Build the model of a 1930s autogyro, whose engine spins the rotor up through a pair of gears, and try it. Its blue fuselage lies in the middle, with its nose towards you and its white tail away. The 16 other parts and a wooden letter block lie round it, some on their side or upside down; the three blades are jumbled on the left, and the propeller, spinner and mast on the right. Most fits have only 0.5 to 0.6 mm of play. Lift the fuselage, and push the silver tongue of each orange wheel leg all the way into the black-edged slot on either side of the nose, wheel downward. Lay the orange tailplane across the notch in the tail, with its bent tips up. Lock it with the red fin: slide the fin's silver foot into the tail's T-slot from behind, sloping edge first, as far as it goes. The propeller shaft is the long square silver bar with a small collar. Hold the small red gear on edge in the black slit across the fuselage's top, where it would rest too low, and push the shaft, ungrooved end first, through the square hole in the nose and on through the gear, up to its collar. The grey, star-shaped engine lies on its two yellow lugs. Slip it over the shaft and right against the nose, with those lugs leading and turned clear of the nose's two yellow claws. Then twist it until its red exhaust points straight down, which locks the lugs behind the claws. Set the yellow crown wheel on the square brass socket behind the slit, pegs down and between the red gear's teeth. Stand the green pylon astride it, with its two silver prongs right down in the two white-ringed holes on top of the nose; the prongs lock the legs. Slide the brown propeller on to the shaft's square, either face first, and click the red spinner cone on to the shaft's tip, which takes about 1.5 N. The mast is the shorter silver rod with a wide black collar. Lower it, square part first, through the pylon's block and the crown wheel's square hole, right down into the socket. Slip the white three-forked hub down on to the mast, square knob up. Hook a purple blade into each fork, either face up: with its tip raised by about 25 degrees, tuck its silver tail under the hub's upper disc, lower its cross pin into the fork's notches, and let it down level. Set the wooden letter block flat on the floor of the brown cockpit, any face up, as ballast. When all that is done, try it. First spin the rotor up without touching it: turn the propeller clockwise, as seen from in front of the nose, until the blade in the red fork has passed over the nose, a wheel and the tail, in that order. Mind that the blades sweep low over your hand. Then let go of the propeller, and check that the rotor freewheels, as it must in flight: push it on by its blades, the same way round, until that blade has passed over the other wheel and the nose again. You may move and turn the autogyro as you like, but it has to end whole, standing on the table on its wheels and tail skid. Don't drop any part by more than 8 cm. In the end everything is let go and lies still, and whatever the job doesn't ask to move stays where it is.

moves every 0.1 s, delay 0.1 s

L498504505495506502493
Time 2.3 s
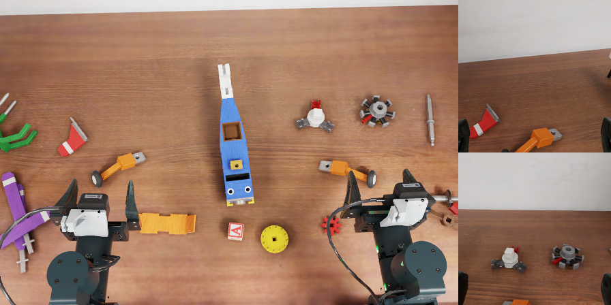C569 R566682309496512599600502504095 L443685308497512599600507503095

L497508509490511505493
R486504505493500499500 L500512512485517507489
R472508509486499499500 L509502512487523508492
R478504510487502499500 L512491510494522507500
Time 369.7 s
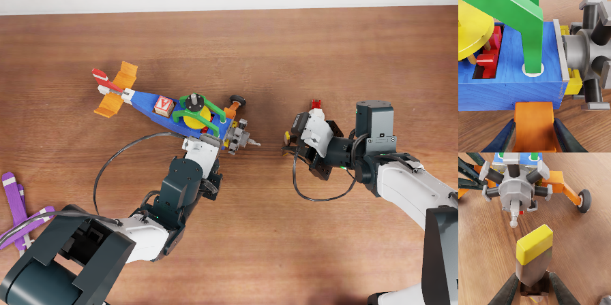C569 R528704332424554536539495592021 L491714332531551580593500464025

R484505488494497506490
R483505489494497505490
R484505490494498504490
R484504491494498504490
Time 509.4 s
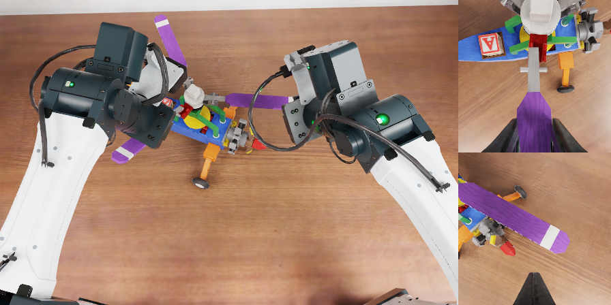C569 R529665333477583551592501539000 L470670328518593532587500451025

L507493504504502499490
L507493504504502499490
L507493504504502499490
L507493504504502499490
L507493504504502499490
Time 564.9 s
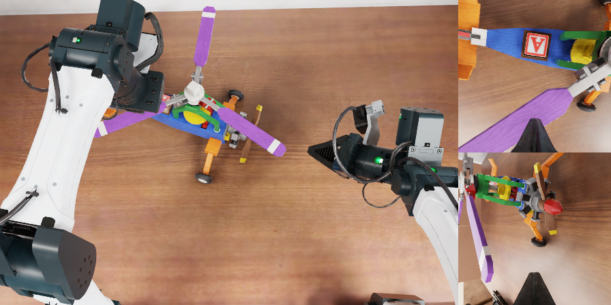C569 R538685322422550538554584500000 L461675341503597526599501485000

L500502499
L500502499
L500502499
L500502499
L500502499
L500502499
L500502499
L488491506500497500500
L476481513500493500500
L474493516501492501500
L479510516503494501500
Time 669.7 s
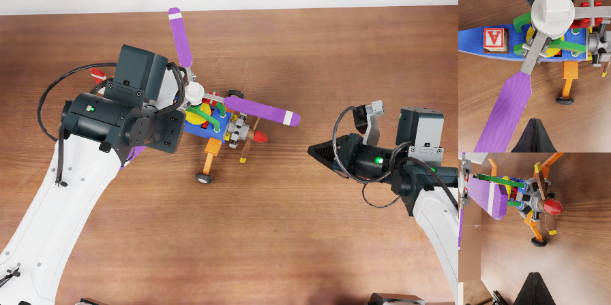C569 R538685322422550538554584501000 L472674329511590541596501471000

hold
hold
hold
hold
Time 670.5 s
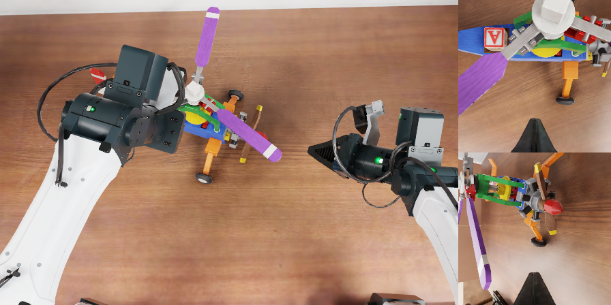C569 R538685322422550538554584501000 L472674329511590541596501472000

hold
hold
hold
L492490509500497500500
L484480517500495500500
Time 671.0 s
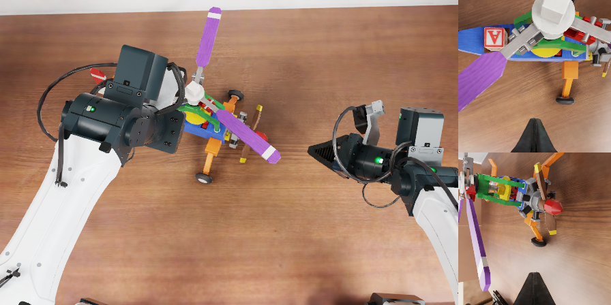C569 R538685322422550538554584501000 L472674328511591541596501472000

L481486526501493500500
L479504528499492500500
L482517522496494501500
L485516519497495500500
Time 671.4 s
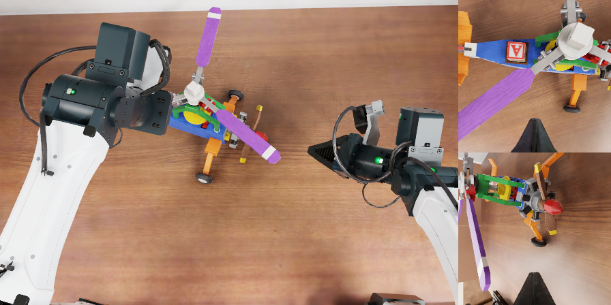C569 R538685322422550538554584501000 L467668334509590543598501479000

L489513517499496500500
L492512515
L493514513
L493516511498498500500
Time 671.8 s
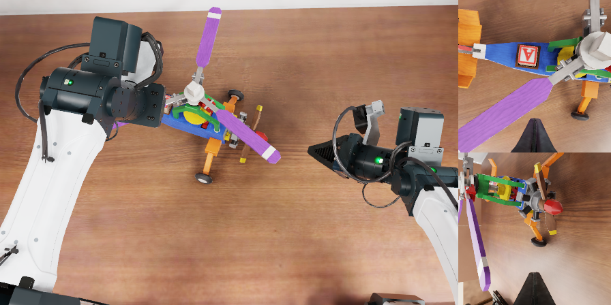C569 R538685322422550538554584501000 L464670338507590544598501482000

L493518510497498500500
L493520509497498500500
L493521508497498500500
L495520505496499500500
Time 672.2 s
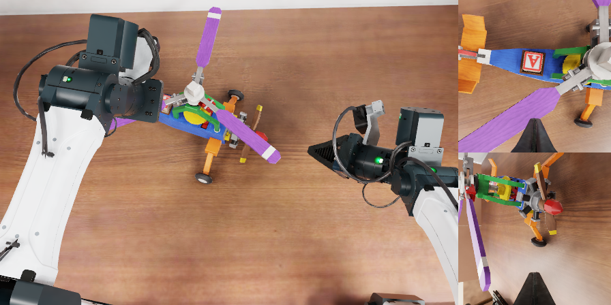C569 R538685322422550538554584501000 L463670340506589546599501484000

L496522502495499501500
L496521502494499501500
L496521501494499501500
L496520502495499501500
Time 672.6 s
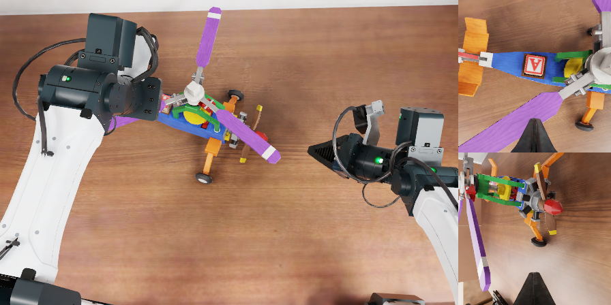C569 R538685322422550538554584501000 L462670341506589546599501485000

L496519501495499500500
L497517500496500500500
L498511500
L500504500
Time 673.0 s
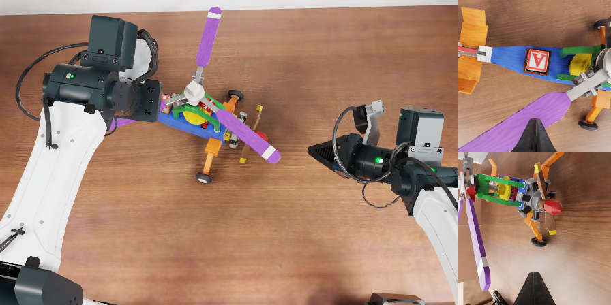C569 R538685322422550538554584501000 L461675341505590543599501486000

hold
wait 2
L499490512500499500500
L497479524
L496491529501498500500
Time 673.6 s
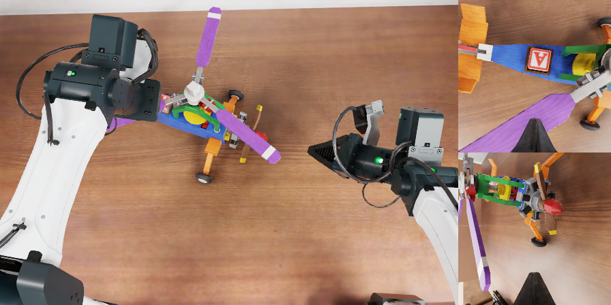C569 R538685322422550538554584501000 L461675342504591541599501487000

L497508527504498499500
L499520515
L500528505
L501528494
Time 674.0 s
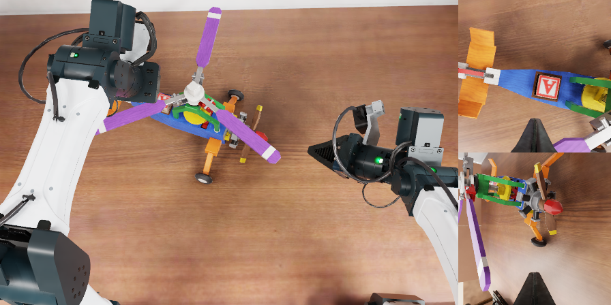C569 R538685322422550538554584501000 L460678351504590544599501489000

L501524489498501500500
L503513478499502500500
L506499471501503500500
L512487466503505499500
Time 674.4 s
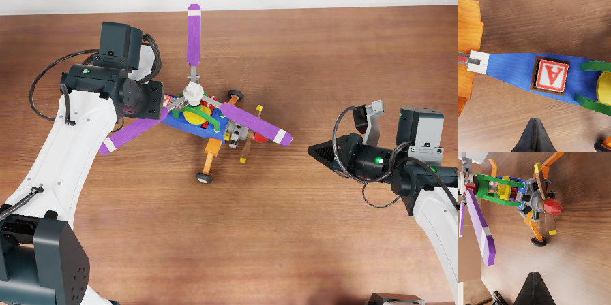C569 R538685322422550538554584501000 L459690346503592539599501489000

L517482468505507499500
L521485471505508499500
L522489475503508499500
L520491480503508499500
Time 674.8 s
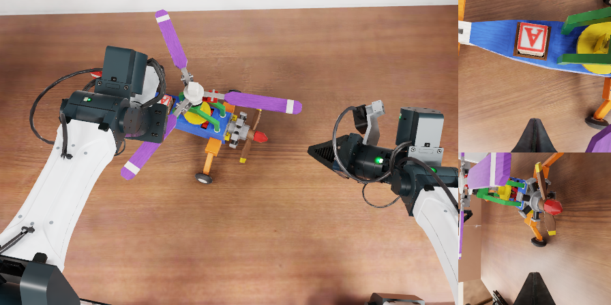C569 R538685322422550538554584501000 L464688335506592540598501482000

L519491484503507499500
L518490486503507499500
L518489488503507499500
L516480490503506499500
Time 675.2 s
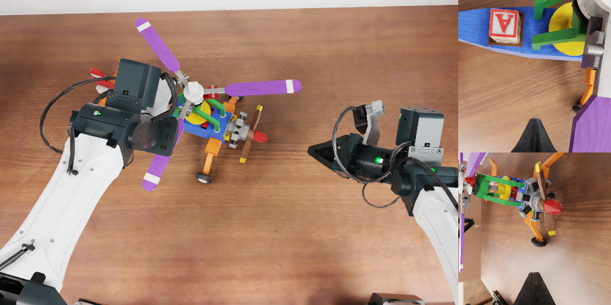C569 R538685322422550538554584501000 L468688331509591539597501476000

L513471491503505499500
L510459494503504499500
L508446502506503498500
L507454505507502498500
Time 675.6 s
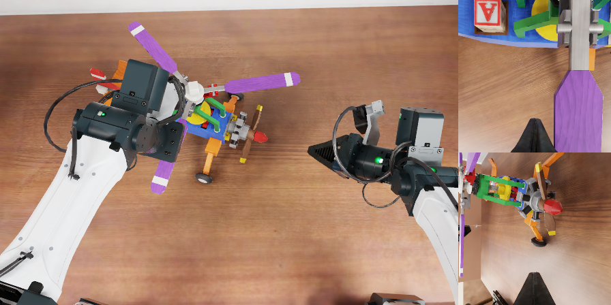C569 R538685322422550538554584501000 L470682328509593536596501473000

L507469504507502498500
L506481500504502499500
L505483499504502499500
L505483500504502499500
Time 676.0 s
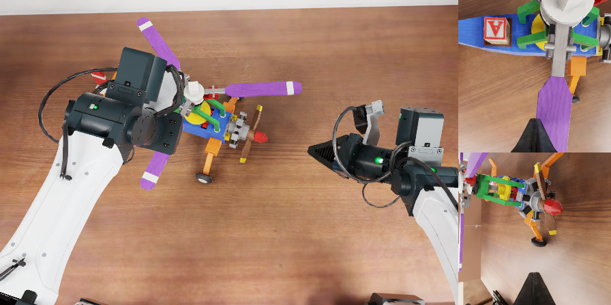C569 R538685322422550538554584501000 L471679329509592538596501473000

L505483501504502499500
L504485500504501499500
L502489500503501499500
L501494499
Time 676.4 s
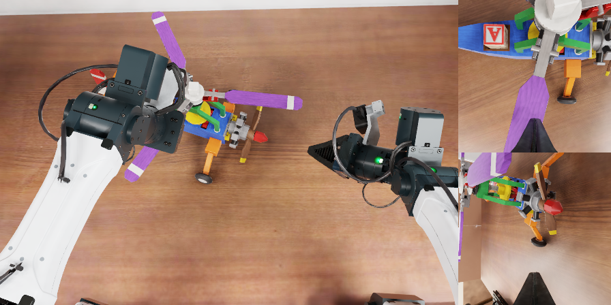C569 R538685322422550538554584501000 L472676329511591540596501472000

L500497500
hold
hold
hold
